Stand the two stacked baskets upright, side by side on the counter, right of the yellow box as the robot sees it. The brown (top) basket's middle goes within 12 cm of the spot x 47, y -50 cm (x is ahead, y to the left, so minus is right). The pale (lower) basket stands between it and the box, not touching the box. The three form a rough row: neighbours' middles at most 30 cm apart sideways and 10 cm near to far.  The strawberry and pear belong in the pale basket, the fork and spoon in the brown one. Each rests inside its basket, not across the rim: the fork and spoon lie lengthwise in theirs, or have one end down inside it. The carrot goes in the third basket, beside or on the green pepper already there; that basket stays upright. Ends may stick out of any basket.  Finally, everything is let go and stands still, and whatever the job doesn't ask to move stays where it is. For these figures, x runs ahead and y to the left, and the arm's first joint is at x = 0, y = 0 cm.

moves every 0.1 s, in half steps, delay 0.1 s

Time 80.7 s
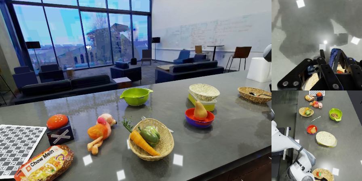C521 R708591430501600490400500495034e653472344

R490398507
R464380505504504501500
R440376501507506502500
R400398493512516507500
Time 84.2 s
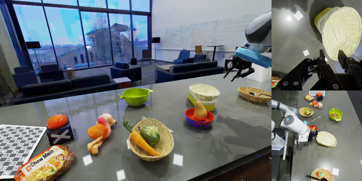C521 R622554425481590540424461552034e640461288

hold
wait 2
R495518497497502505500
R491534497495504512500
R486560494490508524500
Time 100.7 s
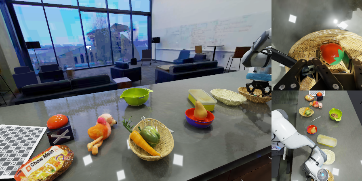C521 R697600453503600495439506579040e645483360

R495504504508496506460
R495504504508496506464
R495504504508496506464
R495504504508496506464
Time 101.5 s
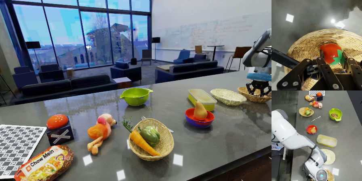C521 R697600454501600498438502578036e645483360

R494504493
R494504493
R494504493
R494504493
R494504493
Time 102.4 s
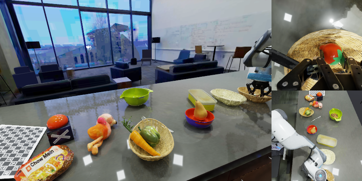C521 R696600454500600500438500578036e646482359

R496504495
R497504497
R499504496
R499504496
R499484496
R499464496
R499428496
R499392498
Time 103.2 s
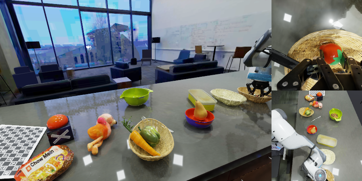C521 R696599453500600500438500578036e646481357

R485376500
R476374505
R446404514494502495490
R420436524494504493490
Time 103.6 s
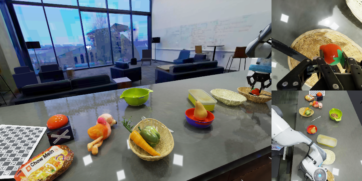C521 R691584455496600502436496577036e645477352

R388464536493504492490
R365478545493504492490
R358482549493504490490
R362482550493506490490
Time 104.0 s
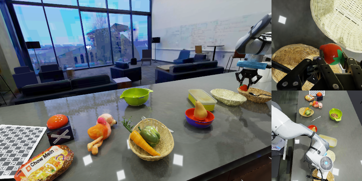C521 R669582460496600502435496576036e640475351

R387488547493506490490
R409496544493506490490
R446520537495506489490
R472538531495506489490
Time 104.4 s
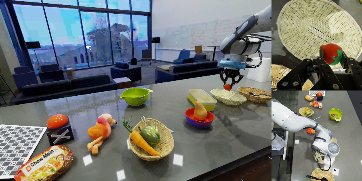C521 R649582465495600501435496576036e635477352

R495556526495506489490
R508564527497508490490
R510566526500508492490
R510566526500508494490
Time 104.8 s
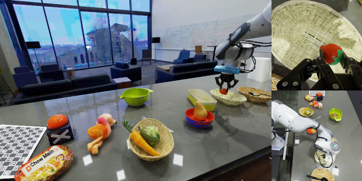C521 R648592465498600499435500576036e633480357

R507556523500506494490
R508544520501506496490
R508522520503506495490
R508506520503506497490
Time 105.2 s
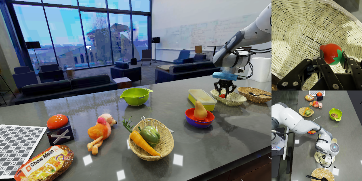C521 R648600466499600498435500576036e632483360

R507508517501506498522
R505508515501506498522
R505508515501506498522
R505506515501506496515
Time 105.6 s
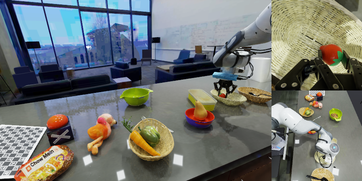C521 R648601466499600499435500576051e632483360

R507500517501504498507
R507496517
R507494517
R507494517
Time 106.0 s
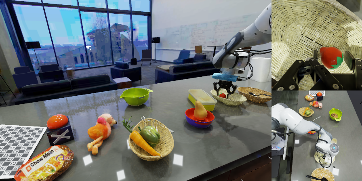C521 R648601466499600499436500576058e632484360

R505494517
R505494515
R504496513
R504496513
R504496513
R504496513
R502496514
R502496512
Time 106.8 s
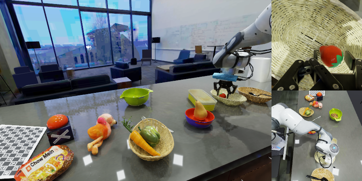C521 R648601467499600499436500577058e632484360

R503498510
R502500508
R502500508
R502500508
R502500508
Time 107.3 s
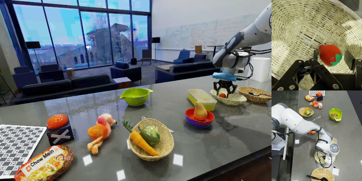C521 R648601467499600500436500577058e632484361

R502500508
R503500503
hold
hold
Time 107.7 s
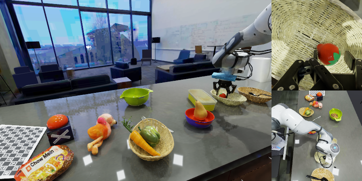C521 R648601468499600500437500577058e632484361

R504498499
R504498499
R503498497
R503498497
R501498498
R501498498
R501498498
R503498497
R503498497
R503498495
R503500495
R501500496
R501480496
R501462496
R501422496
R501388489
R491358476
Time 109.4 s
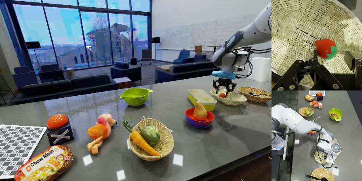C521 R648595470499600501437499578058e632483359

R478342463
R452358439497490497500
R432382420498480494500
R406418397500464494507
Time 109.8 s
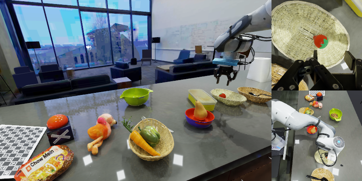C521 R643573468499600501435498576058e633476351

R387448375502454493507
R376468358505444494509
R372474353507434496500
R374478352509428495508
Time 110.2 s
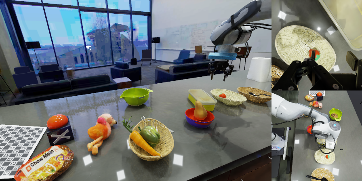C521 R624566454501600502419500559070e632468337

R379478355511426497500
R382480356511426497507
R382482358511426497500
R385486361511430497507
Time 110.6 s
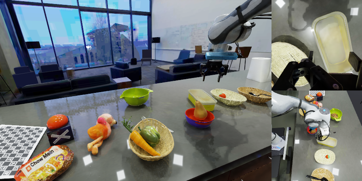C521 R603562437501600506404499529078e635462322

R386488365513432496500
R397490374511440497506
R407492384511448497500
R427494403510458497505
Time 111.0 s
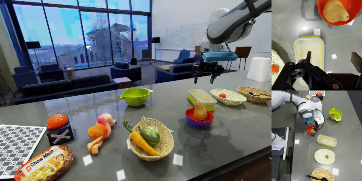C521 R584560420499600510400499502084e638460312

R442498419508466498500
R463500440508472498500
R476502455506478498500
R493504469506484498500
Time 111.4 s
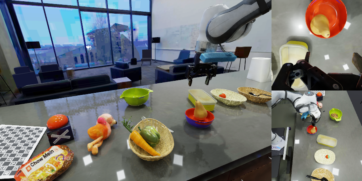C521 R574559411498599511400499491085e639460307

R502504479506486498500
R507504483506488498500
R507504483505488496500
R508504485505490496500
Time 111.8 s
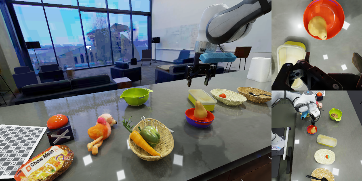C521 R574559410498599512401499490085e639460307

R507504483503490497500
R507504483504490499500
R508504485504490499500
R508504485504490499500
R508504485504490499500
R508504485504490499500
R508504485504490499500
R506502486504492499500
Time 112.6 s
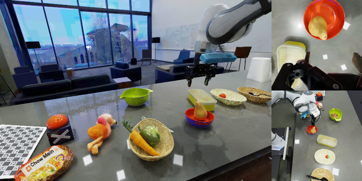C521 R574559409498599512401500488085e640460306

R505500488504494499500
R504500493
hold
hold
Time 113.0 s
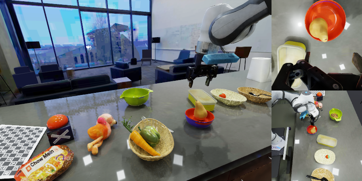C521 R574559408498599513401500486085e641460305

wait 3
R502508499498510501500
R506516498496522501500
R511524495492544502500
R512532492490562503500
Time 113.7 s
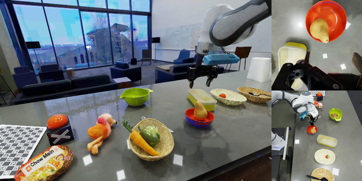C521 R575560407499599513400500492085e641460305

R513538494487578504500
R515542493485590505500
R510544493483592505500
R507544489481592506500
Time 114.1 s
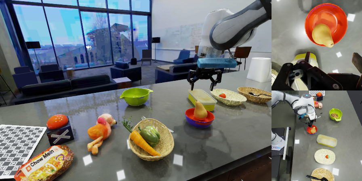C521 R579565406501600508405498530085e640460306

R505548488483580505500
R503550489482568503500
R502564491486548502500
R498576494490530503500
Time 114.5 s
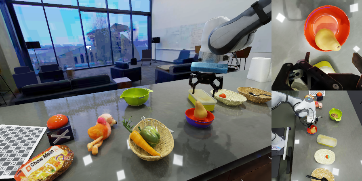C521 R581572405501600502419500559085e637460309

R493588498495520504500
R491594498495514504500
R491594498495512504495
R490592501494510502495
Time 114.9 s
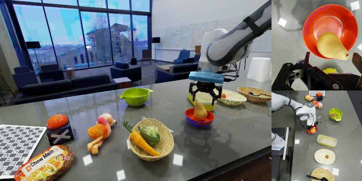C521 R581584404501600501421500562084e634461314

R490576501496510501493
R490562503497510503500
R490540503497510503500
R492522502497512503500
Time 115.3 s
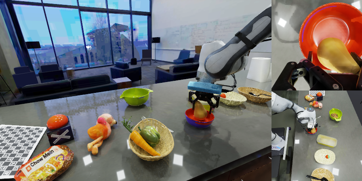C521 R581594404502600501421501562077e631462319

R492510502497512503460
R492506502497510503460
R492506500497510503460
R494506500495510504460
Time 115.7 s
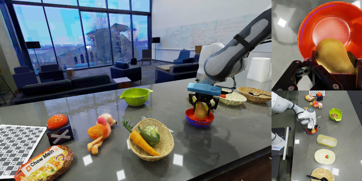C521 R581594404501600501422500562062e630462320

R494508500495510504460
R494508500495510504460
R494508500497510503460
R494508500497510503490
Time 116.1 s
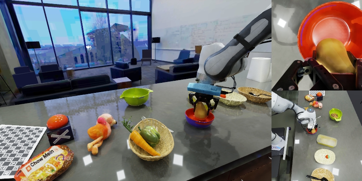C521 R581594404501600501422500562062e630462320

R494508500497510503490
R494508500496510501490
R494508500496510501490
R494508500496508501490
R494508500496506501490
R494508500496506501490
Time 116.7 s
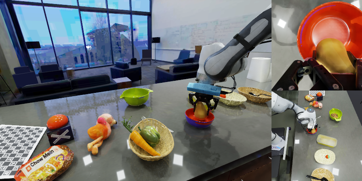C521 R580594404501600501423500563062e630462320

R494508500496506501490
R494508500496506501490
R494508500496506501490
R494508500496506501490
R496508499496506501490
R496508501
R496490501
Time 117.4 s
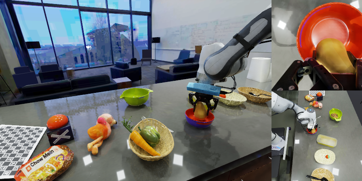C521 R580594404500600500424500565062e630462320

R498472501
R498432501
R500396500
R507362502
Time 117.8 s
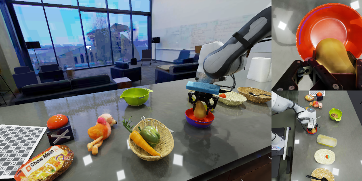C521 R579590405500600500424500565062e631462318

R514342504
R533356513500498500490
R551380522500494500490
R580420543500484500490
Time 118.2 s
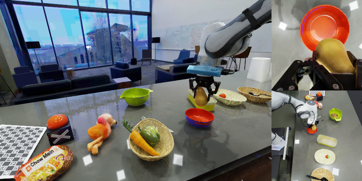C521 R581570407499600500425499566062e636460311

R602452561502476501490
R626474577502466501490
R639484588504460501490
R641490593507454502490
